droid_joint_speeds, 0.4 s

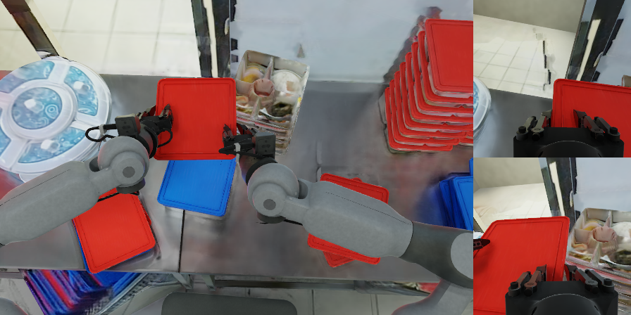R joints 35 50 -59 111 133 -14 59, 599 12 365, 73 33 -59, 28 -94 -18, 31. L joints -47 -37 73 -108 -135 11 -60, 639 192 367, 81 -1 -58, 10 -98 16, 36. Camera 117 -35 1261, 41 3 -91, 7 -100 0

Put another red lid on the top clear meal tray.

[0.01, -0.01, 0.01, -0.02, 0.01, -0.02, -0.01, 0.67, 0.00, -0.02, 0.00, 0.03, 0.01, 0.02, 0.03, 0.62]
